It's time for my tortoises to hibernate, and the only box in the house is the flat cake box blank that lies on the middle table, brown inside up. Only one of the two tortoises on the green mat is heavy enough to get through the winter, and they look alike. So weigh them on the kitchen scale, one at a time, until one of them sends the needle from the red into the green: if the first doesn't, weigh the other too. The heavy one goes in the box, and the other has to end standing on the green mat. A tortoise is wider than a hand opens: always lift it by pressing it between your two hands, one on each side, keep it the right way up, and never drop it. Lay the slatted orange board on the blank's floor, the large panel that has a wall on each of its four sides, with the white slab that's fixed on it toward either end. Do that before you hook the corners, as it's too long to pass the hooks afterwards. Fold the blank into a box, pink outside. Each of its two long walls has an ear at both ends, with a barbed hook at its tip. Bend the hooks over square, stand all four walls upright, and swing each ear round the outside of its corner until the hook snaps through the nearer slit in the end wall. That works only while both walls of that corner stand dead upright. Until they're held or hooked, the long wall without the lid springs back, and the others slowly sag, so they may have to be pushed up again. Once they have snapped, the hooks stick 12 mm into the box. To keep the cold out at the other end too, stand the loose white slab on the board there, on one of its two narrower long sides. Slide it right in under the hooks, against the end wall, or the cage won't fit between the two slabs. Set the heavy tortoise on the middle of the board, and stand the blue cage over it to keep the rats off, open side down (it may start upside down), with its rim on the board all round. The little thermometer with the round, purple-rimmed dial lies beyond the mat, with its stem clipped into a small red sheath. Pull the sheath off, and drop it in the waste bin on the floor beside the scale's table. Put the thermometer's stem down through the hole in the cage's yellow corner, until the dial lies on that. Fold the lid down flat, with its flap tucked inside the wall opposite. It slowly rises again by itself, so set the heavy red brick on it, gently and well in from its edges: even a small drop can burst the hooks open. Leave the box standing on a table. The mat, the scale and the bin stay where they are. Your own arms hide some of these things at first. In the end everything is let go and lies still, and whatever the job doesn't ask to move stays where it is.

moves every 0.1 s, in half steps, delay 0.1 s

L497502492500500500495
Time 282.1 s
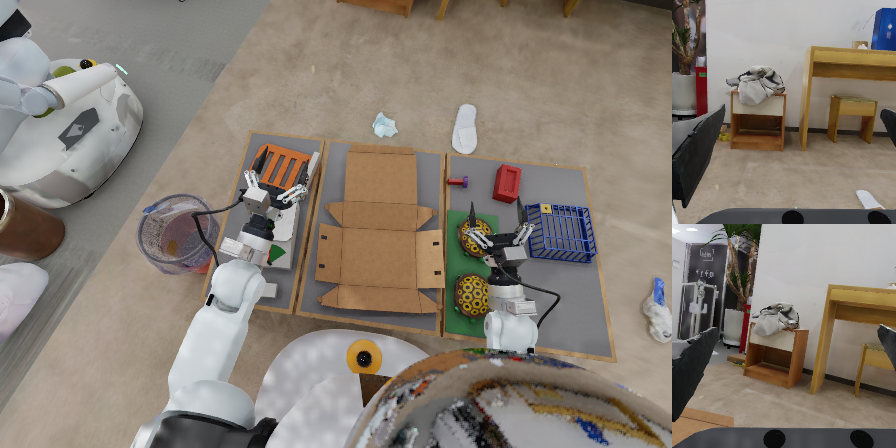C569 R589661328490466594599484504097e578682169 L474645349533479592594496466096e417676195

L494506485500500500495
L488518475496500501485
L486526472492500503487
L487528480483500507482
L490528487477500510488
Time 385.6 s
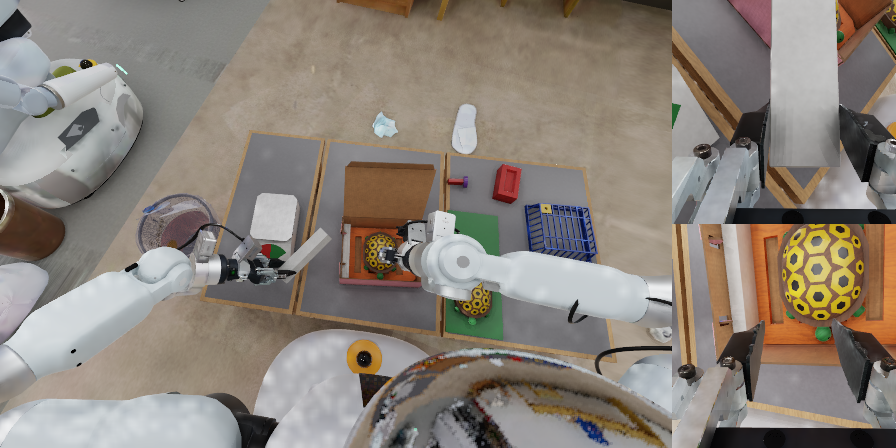C569 R529699303474592530595530488044e635617257 L470707296578561515552451430040e373606224

R452482505506500511505 L524490498491490493490
R441474511507504517500e485534510 L527490504489484492490
R431470512509504519500e480540513 L533488503488482490490
R450482504504502514500 L524492498493490493490
R450482502504500514500 L524494500491488493490
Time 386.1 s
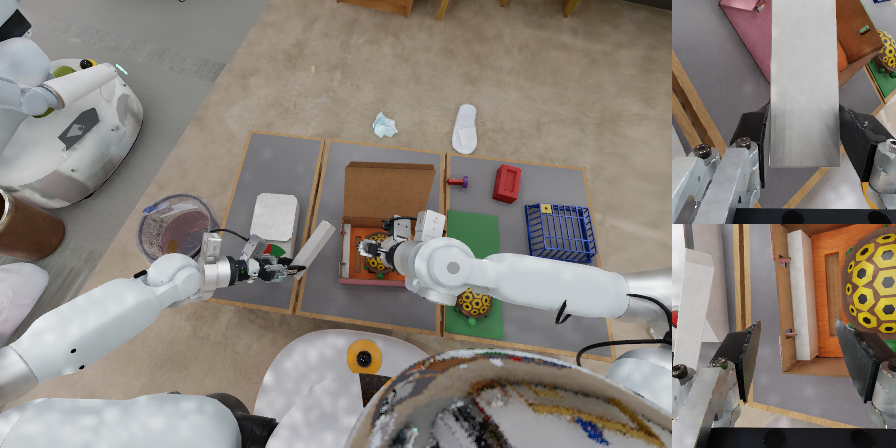C569 R516692307464586537590543488049e631622261 L477704298579557521557442443040e373606224

R441474509506504515500 L527492506488482490490
R435472510509504517500 L531490503488482490490
R439476509508502515500e474534516 L533490505484476488490
R450482506506502513500e477532512 L537488504484476486490
R466490501502502510500 L528494498488484490490
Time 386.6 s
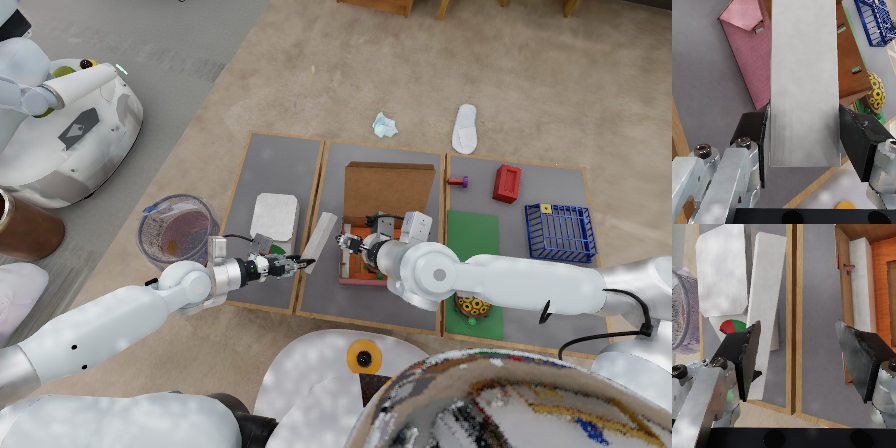C569 R503686310455578544583555488049e626627265 L483701301579553531561431461040e373606226

R484496498 L524496500489484492490
R494498499 L523494505486482490490
R496500499 L526492500486484490490
L516498498493490495490
L514498496495494495490
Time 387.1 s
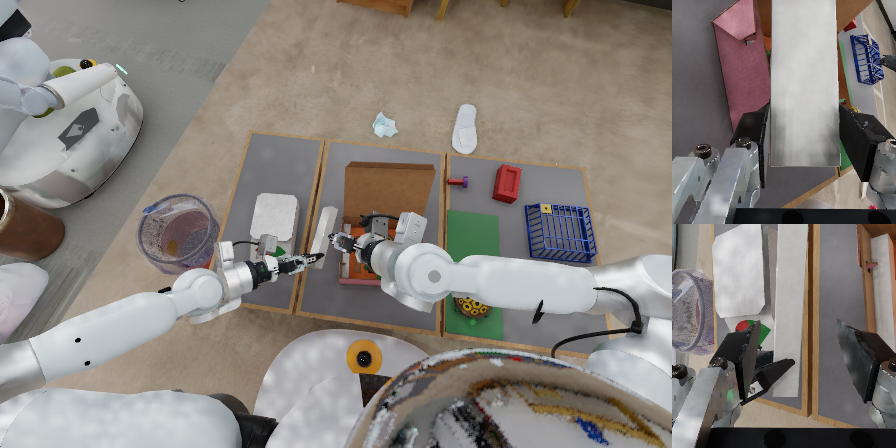C569 R499685310453576545581557488049e624629266 L489699304578550538560423477040e374606229

L514498500493490495490
L516498500491488495490
L518498497491490493490
L514498498493492493490
L512500498493492495490
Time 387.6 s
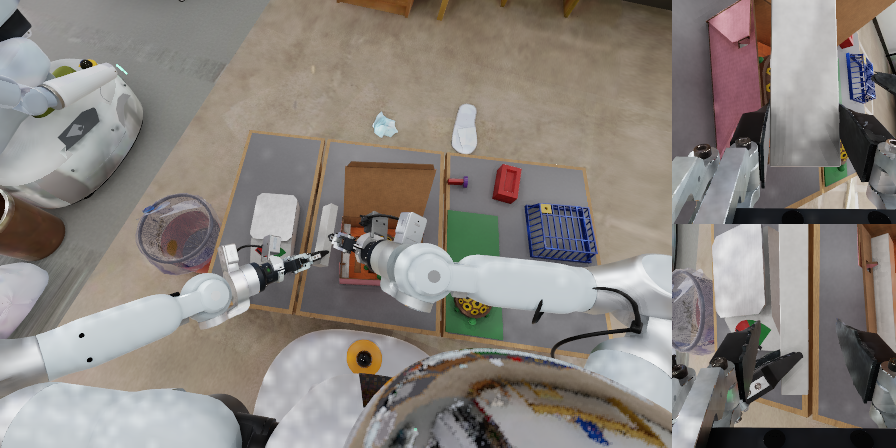C569 R499685310453576545581557488049e624629266 L491698305576548543558420487040e374606232

L508500497
L505500495
L501502496
L501502496
L501502496
L501502496
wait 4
R495510507500498502500
R490520514
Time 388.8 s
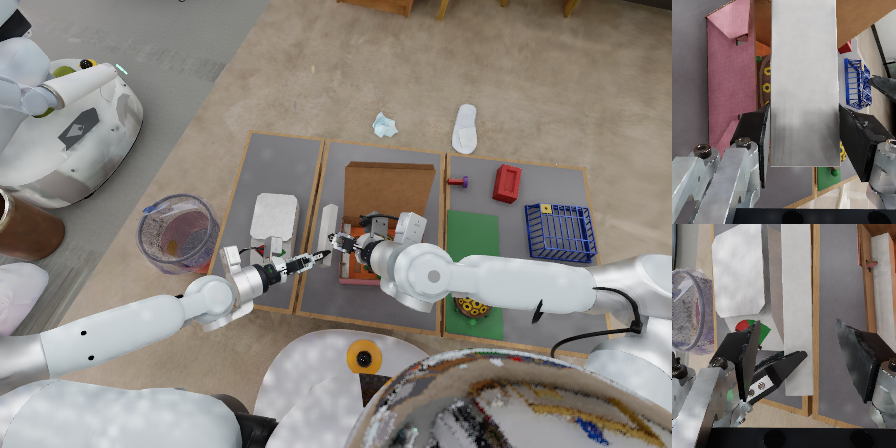C569 R499685310452576544581557488049e624629266 L493697305576548544557418491040e374606233

R489532520502498500500
R485534519
R486532514
R488524512500498500496
R489520510
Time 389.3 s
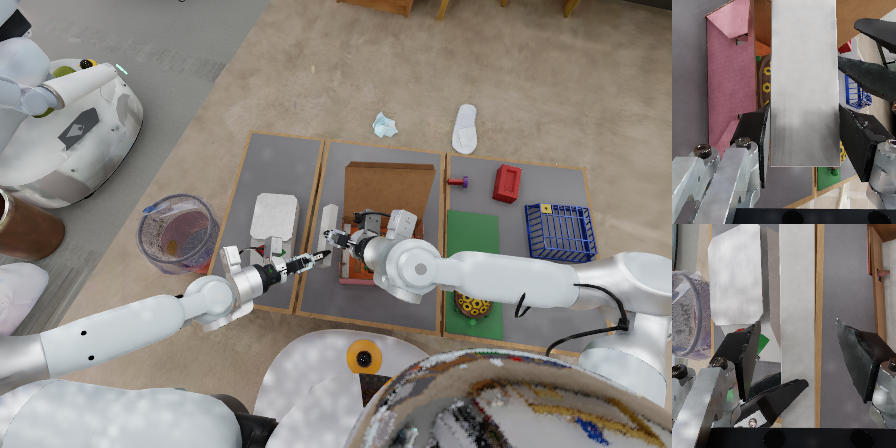C569 R496691315452575545581558490049e622632268 L493697305576548544557418491040e374606233

R491518507
R491514505
R494508503
R494510503
R493512505
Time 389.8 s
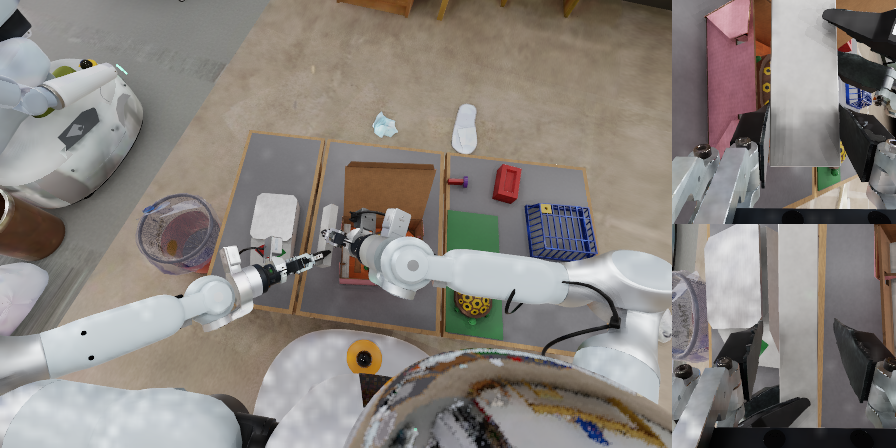C569 R494694317451575545581558490046e620634269 L493697305576548544557418491040e374606233

R493512505
R494508503500498500482
R498504500500498500482
R500502500500500498470
R500500500500500498479
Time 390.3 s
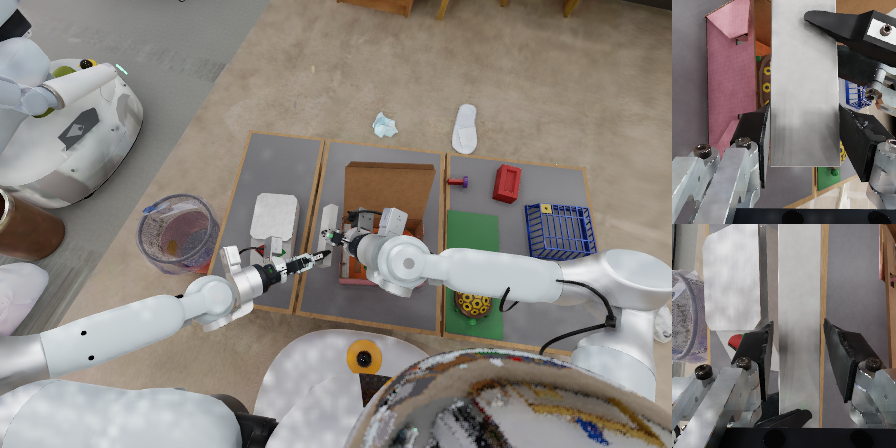C569 R493696317451575544581558490032e619634269 L493697305576548544557418491040e374606233

R500500500500500500487e499508496
R500500500500500500488e501508494
R500500500500500500488
R500500500500500500488
hold
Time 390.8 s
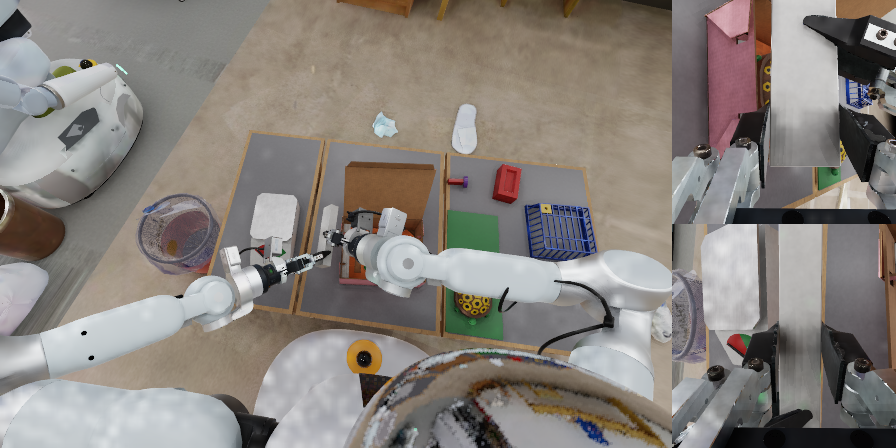C569 R493696317452576544581558490024e618635269 L493698304576548544557418491040e374606233

hold
hold
hold
L500500502500500500505
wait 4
L500500500500500500514
L500500500500500500509
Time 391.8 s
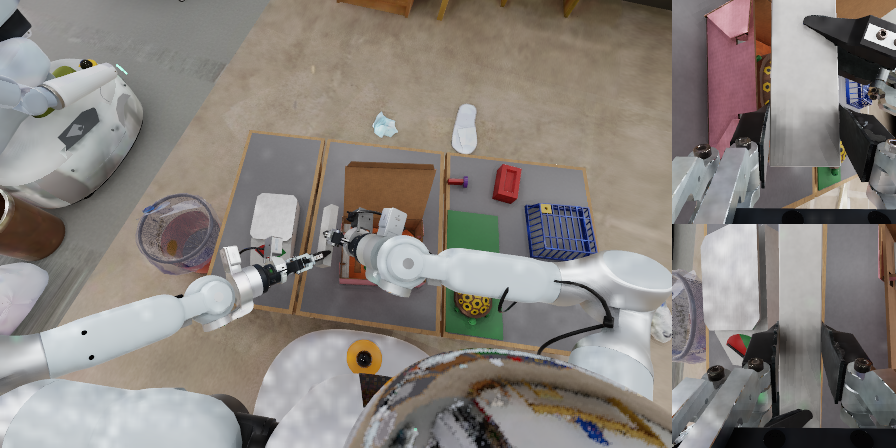C569 R493696317452576544581558490024e618636269 L493698305576548544557418491041e374606234

L500500500500500500507
hold
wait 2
L498500500500500500510
L498500500500500500510
L500500500500500500507
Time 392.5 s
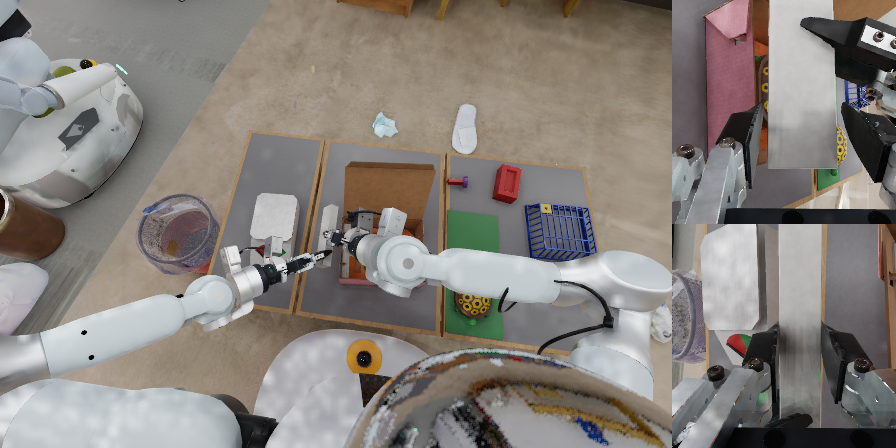C569 R493696317452576544581558490024e618636269 L493697305576548544557418491053e374606233

L498502500
hold
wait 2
L495498497
L491494493
R506500499 L478484487
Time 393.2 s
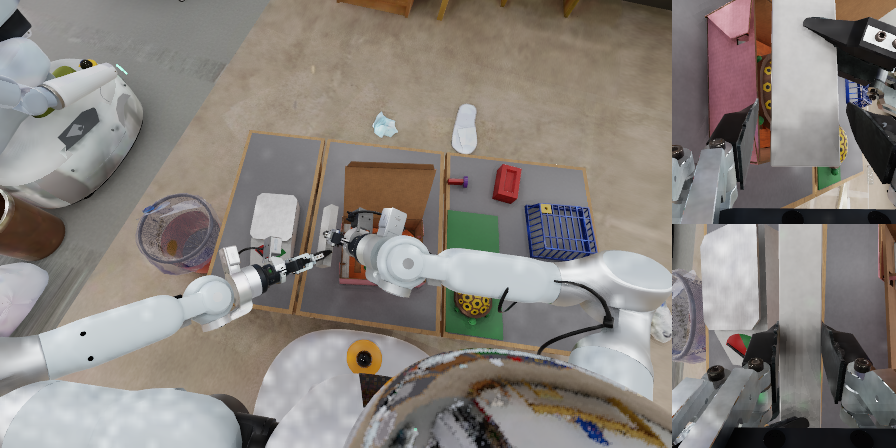C569 R493696317452576544581558490024e618636269 L492698304576548544557418491057e374606233

R512500500501500496490 L469474482
R538506498500498488490 L461470484501496494500
R556508498500498484490 L461466486502494488500
R573510499499500480490 L469478495502492484493
R576510496499498478490 L480488501499490482493
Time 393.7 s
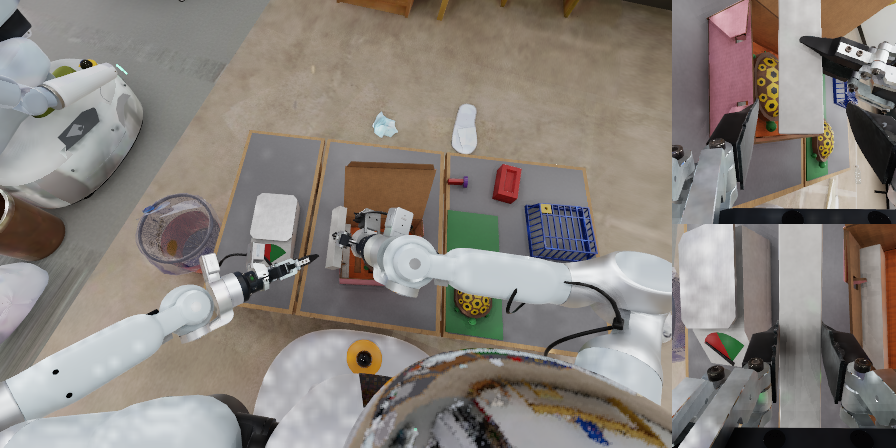C569 R501698316458580543586550491024e621633268 L484691300578543546552415491057e374605214

R572508497499498480490 L484496502497490482494
R575508499499500480490e523488480 L486496502499490482491
R576508496497500478490e521492481 L488498504499490482492
R574508497497498478490 L490498502497490480495
R572508497499498478490 L490498503499490480493
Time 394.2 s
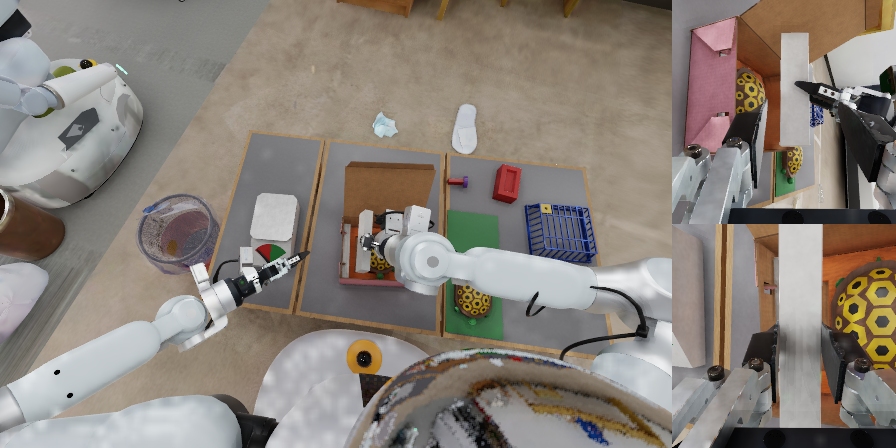C569 R518701315472587541593534492024e627628264 L481688301580530552538408495046e374605214

R577508498499500478490 L490498503499490480494e498498543
R576510496499498480490 L492498503499492480495
R574510497499498480490 L492500501497492480495
R568508498499500480490 L490500502497492482500
R555506500500500484490 L492500501498492486500
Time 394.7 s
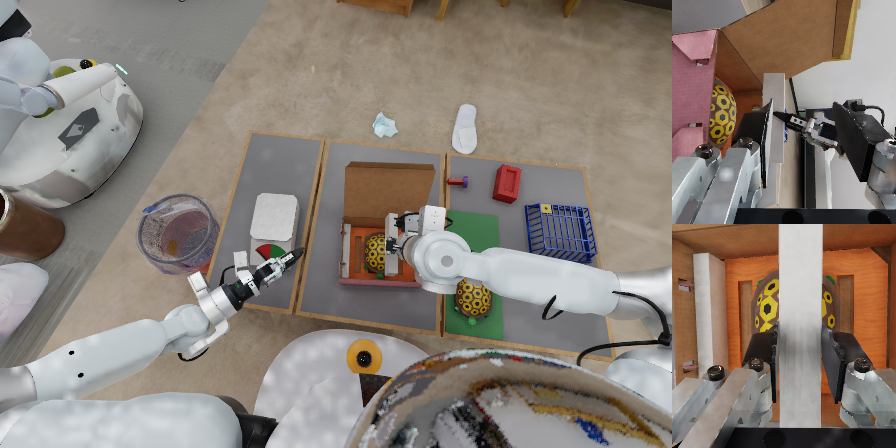C569 R537704313489592538599515493024e632623260 L479685303579513560518402498038e373605224

R544504499500500488490 L496502501498494490500
R528502500499500492490e504474501 L500502498499498494500
R522502501499500494490e503472504 L498502498499498494500
R525500502501500492490 L496500503499496492500
R525502502501500492490 L496502501499496492500
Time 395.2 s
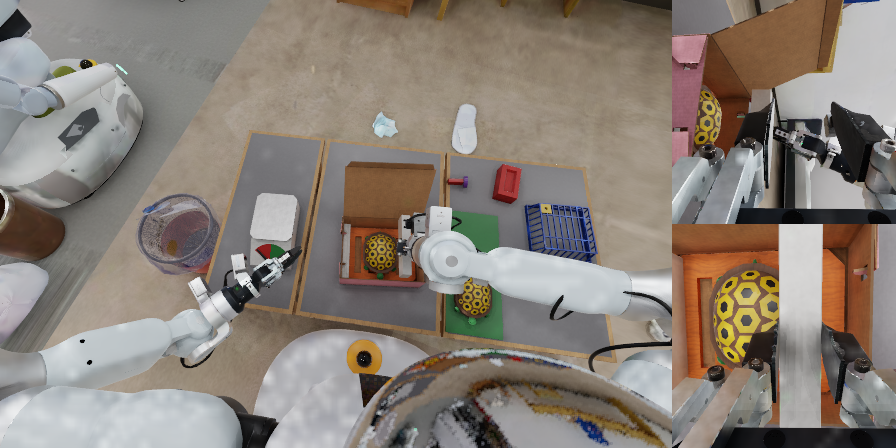C569 R545705313496593537600507494024e633619259 L478684304577507563510401499037e374606230

R520502501 L498502498499498494500
R518502501499500496490 L498502498499498494500
R518500501499500494490e501472504 L498500500499498494500
R514500502e499470508
R513498504 L498502500499498496500
